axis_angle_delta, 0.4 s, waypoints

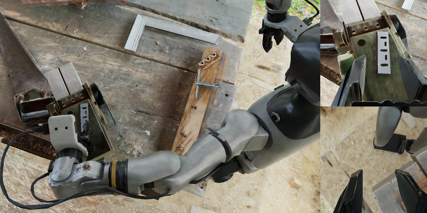R 206 -139 136, -33 -10 -94, -21 98 -3, 39. L 195 452 204, 77 -25 -58, -30 -95 1, 38. Camera -51 355 828, 31 -15 -94, -44 -90 0

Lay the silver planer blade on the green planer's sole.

done
